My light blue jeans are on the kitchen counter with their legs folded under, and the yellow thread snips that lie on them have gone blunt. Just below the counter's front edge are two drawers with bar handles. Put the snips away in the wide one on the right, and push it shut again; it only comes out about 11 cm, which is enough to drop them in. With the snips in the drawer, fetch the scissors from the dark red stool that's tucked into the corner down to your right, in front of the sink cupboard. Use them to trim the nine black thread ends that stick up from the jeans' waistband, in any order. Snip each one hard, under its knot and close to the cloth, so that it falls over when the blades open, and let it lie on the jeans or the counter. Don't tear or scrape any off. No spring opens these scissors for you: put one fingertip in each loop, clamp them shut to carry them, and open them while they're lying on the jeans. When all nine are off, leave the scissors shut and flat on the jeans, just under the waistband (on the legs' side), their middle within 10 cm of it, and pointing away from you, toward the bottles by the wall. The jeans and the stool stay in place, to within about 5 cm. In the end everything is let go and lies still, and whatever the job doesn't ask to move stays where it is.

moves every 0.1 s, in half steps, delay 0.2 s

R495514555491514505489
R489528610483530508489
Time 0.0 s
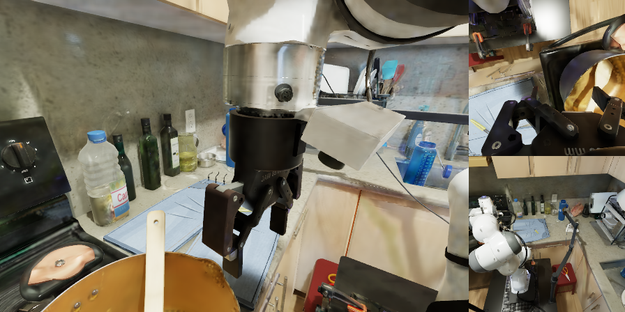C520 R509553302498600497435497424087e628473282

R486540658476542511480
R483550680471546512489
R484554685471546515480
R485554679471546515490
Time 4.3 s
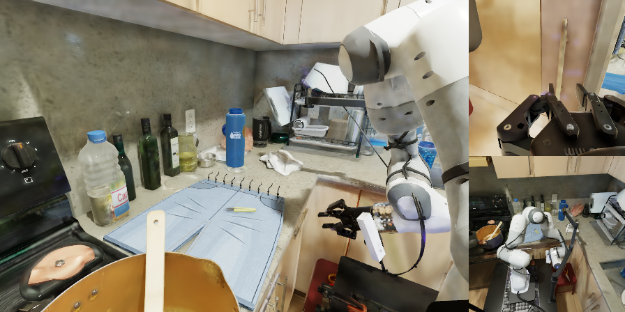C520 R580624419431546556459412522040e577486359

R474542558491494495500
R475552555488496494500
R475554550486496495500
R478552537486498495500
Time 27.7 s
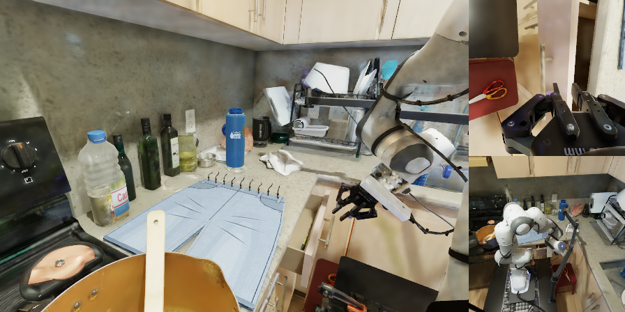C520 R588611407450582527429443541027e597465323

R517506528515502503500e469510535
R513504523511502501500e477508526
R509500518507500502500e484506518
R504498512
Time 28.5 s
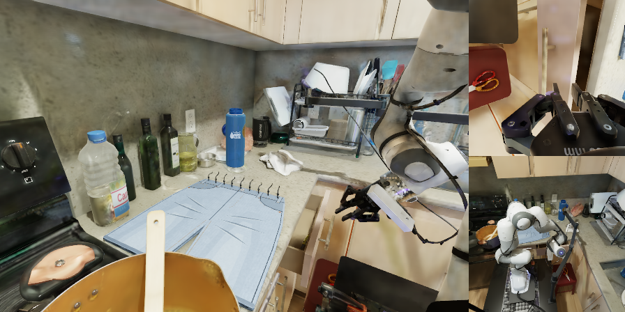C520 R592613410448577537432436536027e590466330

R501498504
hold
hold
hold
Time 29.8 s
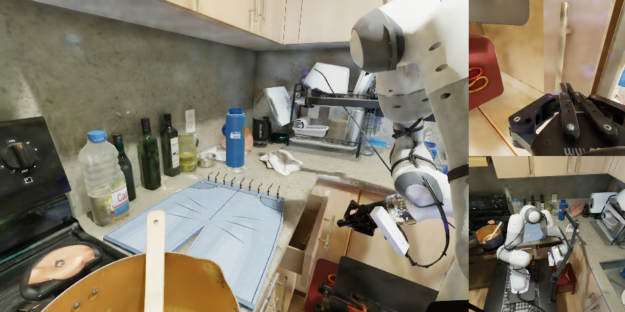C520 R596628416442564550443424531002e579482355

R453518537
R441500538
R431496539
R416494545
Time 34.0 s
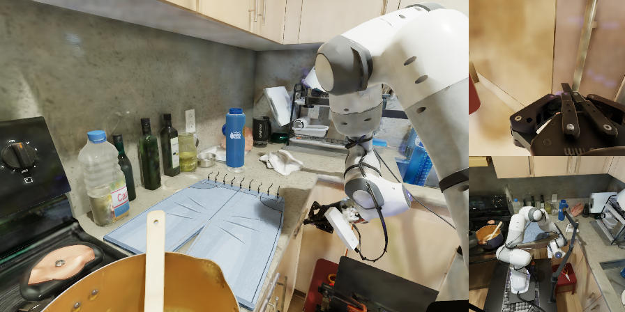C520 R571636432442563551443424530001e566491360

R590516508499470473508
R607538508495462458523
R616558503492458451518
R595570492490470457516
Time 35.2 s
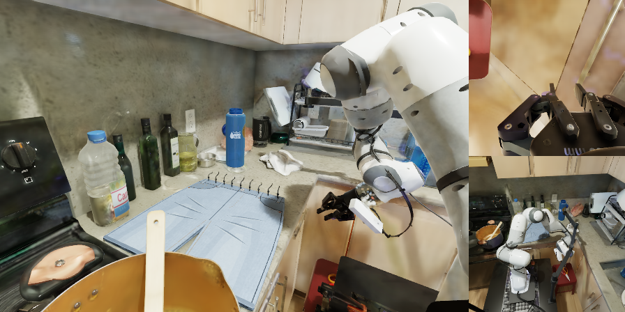C520 R589632438443572539425435510038e569493363

R507522489496500495500
R504506495
R501496502
R500492503
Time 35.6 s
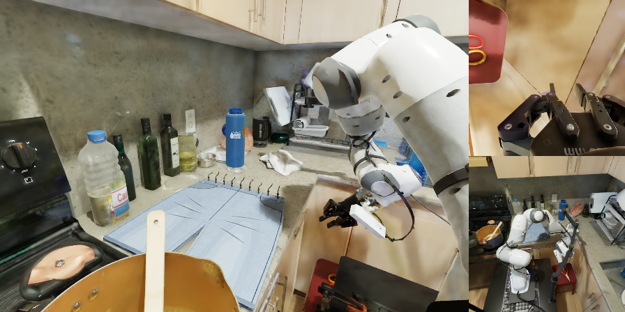C520 R592639435447577535421440511038e567496365

R500490503
R500490503
R500492503
R500492503
R500492503
R500492500
R500494500
R500496497
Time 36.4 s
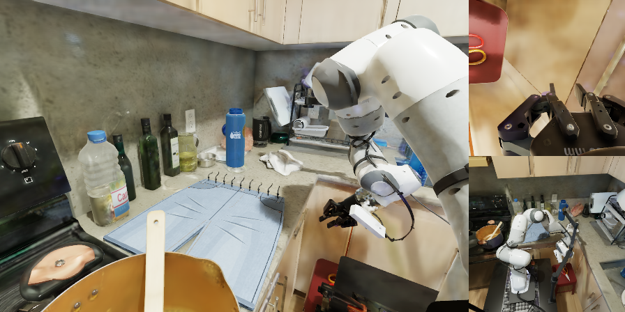C520 R592639435447577535421440511038e567497365

R499500496
R499500496
R498502497
hold
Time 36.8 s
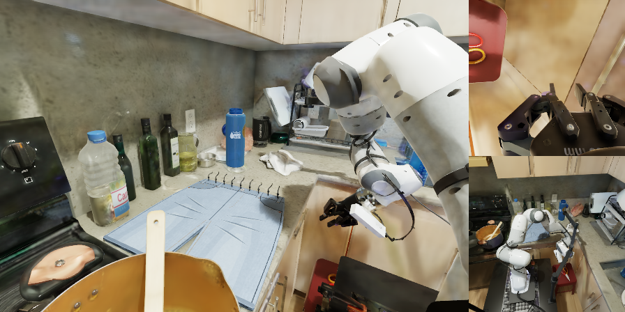C520 R592638436447576536421439512038e567496365

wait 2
R499504496499498498500e500502500
R505518486494494495500e502506506
R513536475489488489500e504512512
R524558456482478481500e510522520
R539578442478468474500e515534529
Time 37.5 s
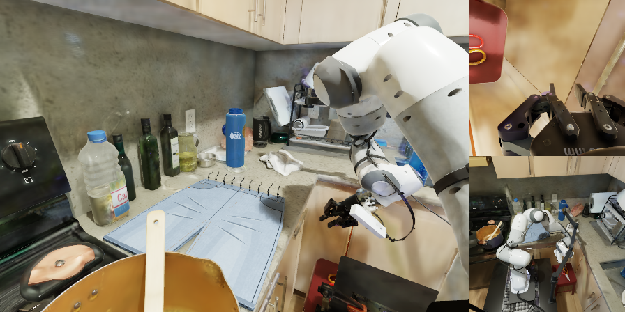C520 R592639435447577535421440512038e567496365

R554594435475458468500e520546538
R568608431473450465500e524558547
R579620428470442462500e528570552
R587626430472436461500e531580557
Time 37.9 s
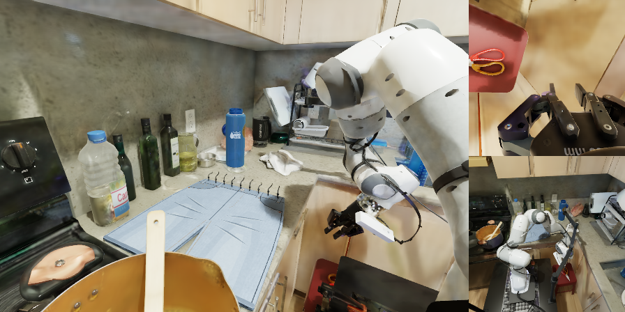C520 R596647425453586520413451507038e570498367

R590628437473430462500e537586557
R592628449477424464500e541592556
R587626462480420468500e547596554
R578626480485418471500e552598551
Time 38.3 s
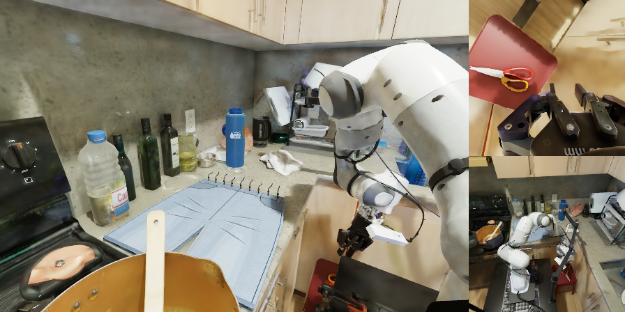C520 R607662414468595496407468484038e575505373

R566626497490418477500e556600545
R551624513496418482500e559600540
R535622529501420489500e561600536
R519618541507422492500e563598529
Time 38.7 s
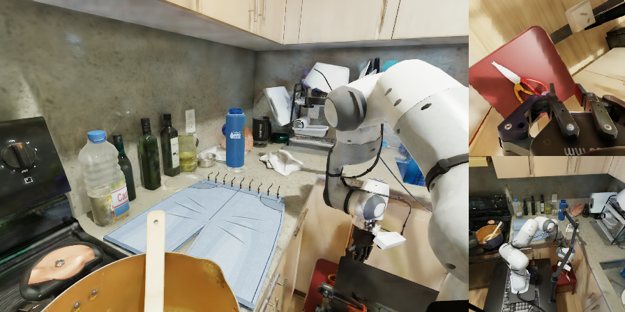C520 R617677412489598481416480449038e582515379

R501612550510426497500e562594525
R487604555513432500500e560590519
R477594556515438503500e557586514
R471584553516446505500e551580511
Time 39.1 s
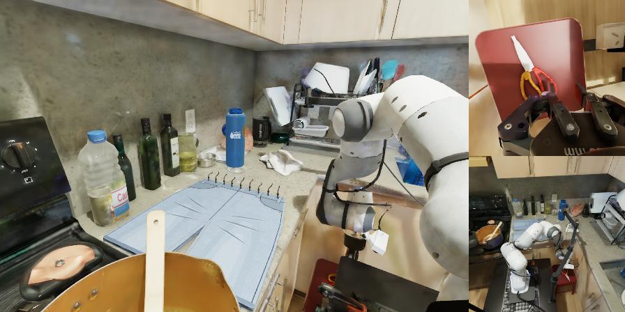C520 R619689420501599485441488420038e590524382

R467576546515454506500e547574509
R470568536512462506500e542566505
R474560522509468505500e534560504
R485552507505478504500e524550502
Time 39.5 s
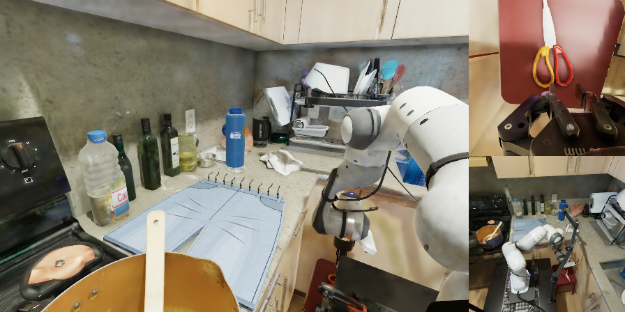C520 R613696431502600497464497407038e597531384

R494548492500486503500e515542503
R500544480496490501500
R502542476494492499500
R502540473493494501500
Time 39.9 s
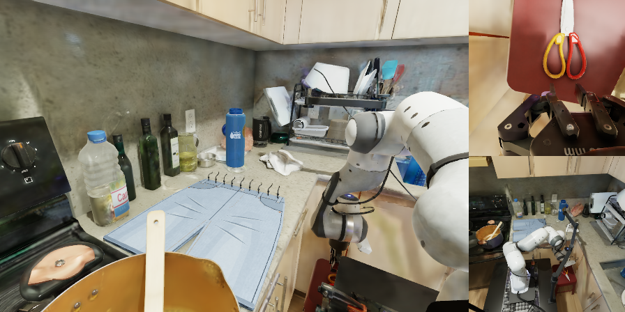C520 R611698437500600503472502404038e600535384

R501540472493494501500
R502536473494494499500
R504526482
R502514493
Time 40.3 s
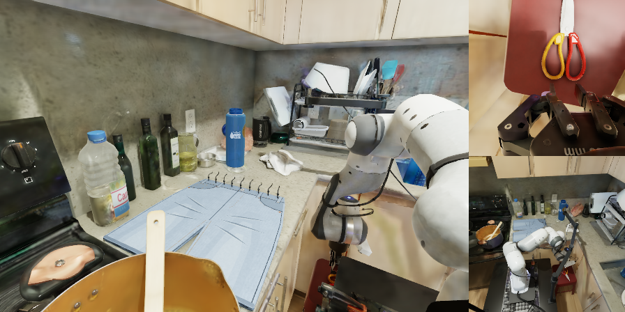C520 R610700435500600501474501403038e600536384

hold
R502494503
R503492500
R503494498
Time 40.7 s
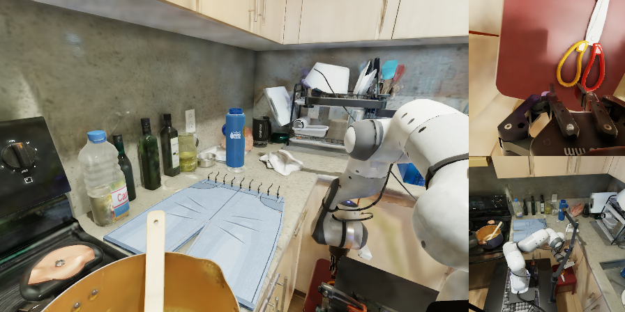C520 R610704434500600500476500403038e601539384

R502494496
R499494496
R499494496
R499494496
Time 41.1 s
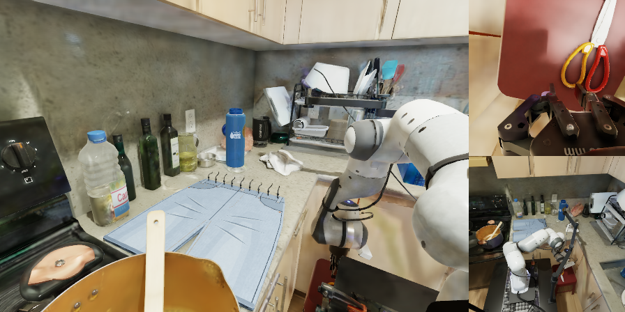C520 R611703434500600501476501403038e601539384

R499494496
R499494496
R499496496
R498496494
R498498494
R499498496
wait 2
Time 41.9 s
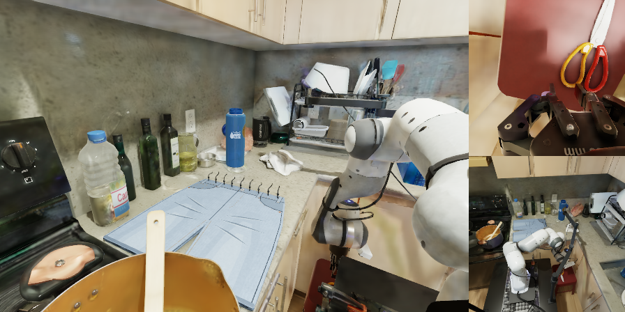C520 R611703434500600500476500403038e601539384

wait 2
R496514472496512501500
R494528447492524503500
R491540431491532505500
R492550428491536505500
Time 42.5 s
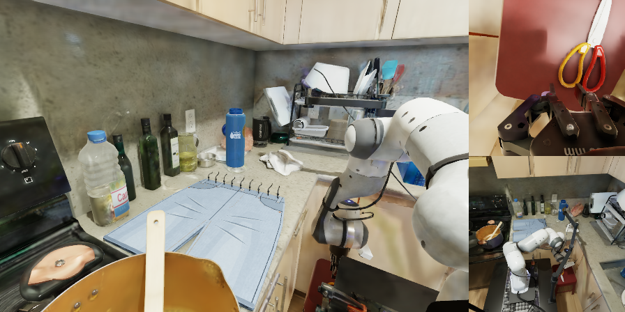C520 R611703432500600499474499403038e601539384

R492562451495530504500
R492572473500522503500
R491566495502516503500
R493560511507514502500
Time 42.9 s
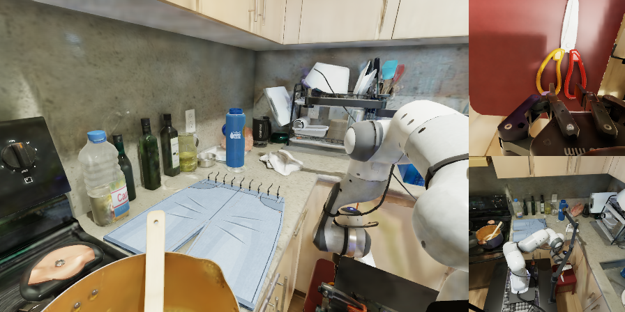C520 R610708420499600492464492407038e601541384

R495546519507512502500
R497534522508512501500
R497526522508510501500
R498522520508510501500
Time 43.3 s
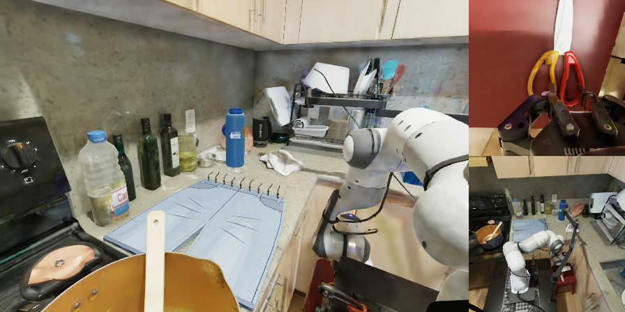C520 R609714418498600491463491408038e601545384

R498520517507510502500
R498520517507510502500
R498520514506510501500
R500516510504506499500
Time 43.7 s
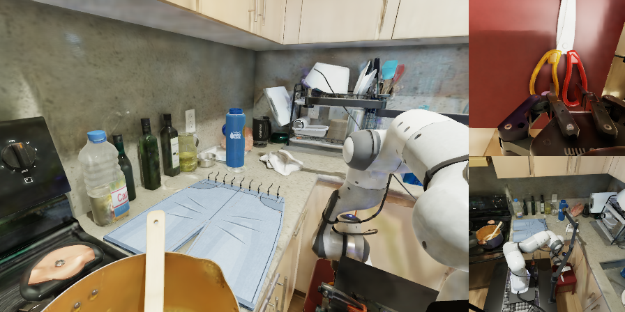C520 R609714419498600492461492408038e601546384

R499510506
R498504504
R498500501
hold
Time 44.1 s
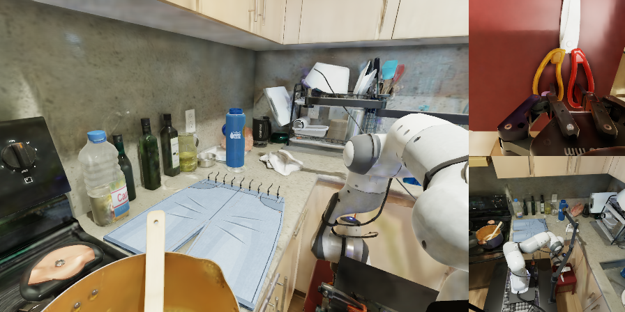C520 R609717421498600494458494409038e602549384

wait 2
R502500496
R505500494
R516500488
R526498485
R535498480
R542498475
R542500472
R539500472
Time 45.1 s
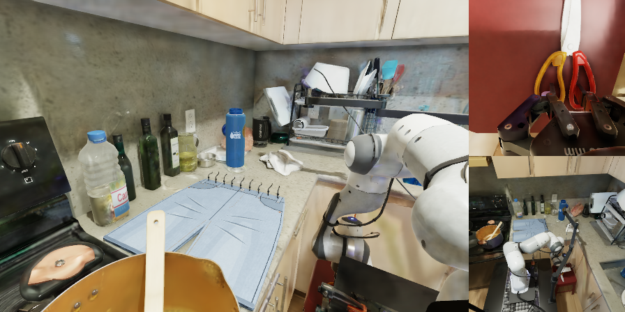C520 R611717421498600495457494410038e603549384

R500500500500500500500
hold
hold
hold
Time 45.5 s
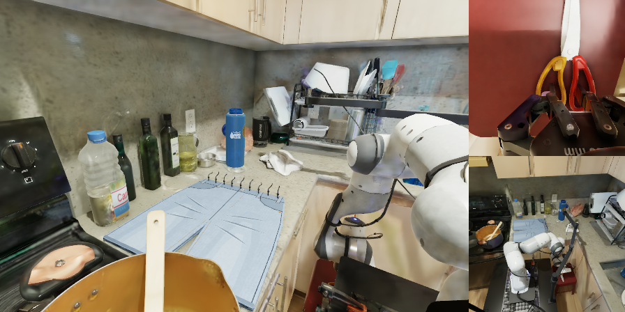C520 R613717421497600495456495411038e604549383

hold
R497500500500500500462
R497498500500500500462
R496498498500500500465
R496498495497500500475
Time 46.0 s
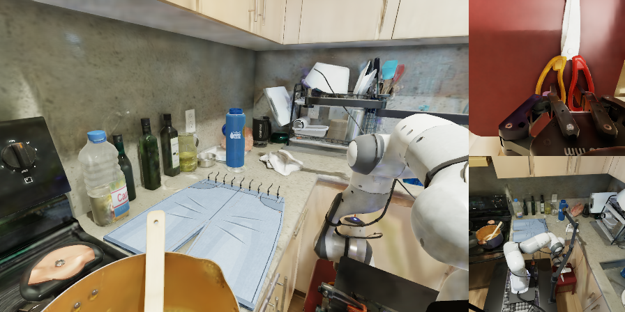C520 R613717421497600496456495411030e604549383

R498498497497500500477
R498498497497498500477
R500496503497498500477
R503496510
R509494521
R518494529500498500490
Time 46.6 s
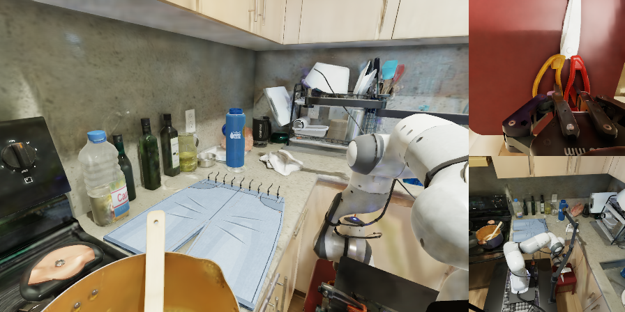C520 R612717422497600496456495411023e604549383

R525494536502498499490
R530494538502496496490
R530496532502496496490
R529496528504494495490
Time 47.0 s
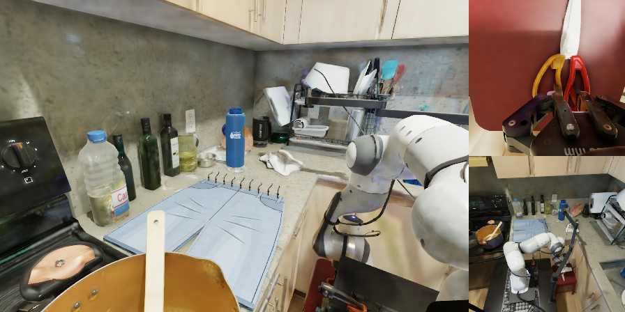C520 R613716426498600498456497410023e604550383

R524496517502494496490
R519498511500494497490
R515498506500494497490
R515498503500494497490
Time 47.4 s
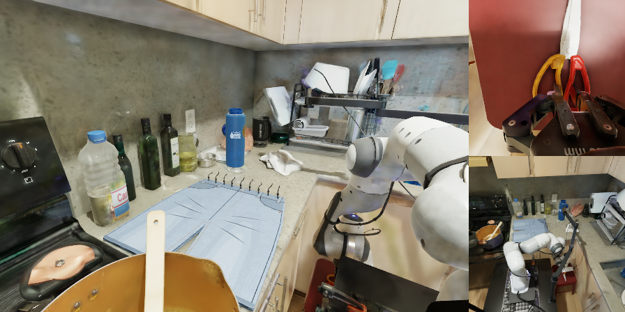C520 R615716429499600500456499410023e604551383

R515498503499494498490
R515496503499494498490
R515498503499494498490
R510498500
R504498499
